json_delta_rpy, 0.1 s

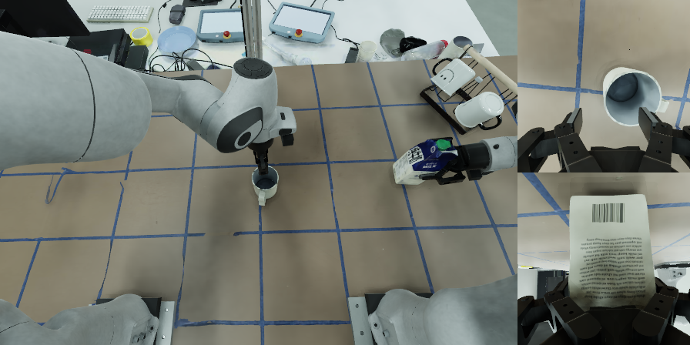R 416 -495 95, 6 93 -37, -100 6 -1, 79. L 422 -10 142, -6 -1 -100, -99 -12 6, 63. Camera 98 -24 780, 41 3 -91, -2 -100 -4

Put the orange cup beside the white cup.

{"right": {"position": {"x": -0.2, "y": -0.3, "z": 1.4}}, "left": {"position": {"x": 0.4, "y": 19.5, "z": 12.9}, "rotation": {"roll": 0.0, "pitch": 3.6, "yaw": 6.8}, "grip": 1.00}}
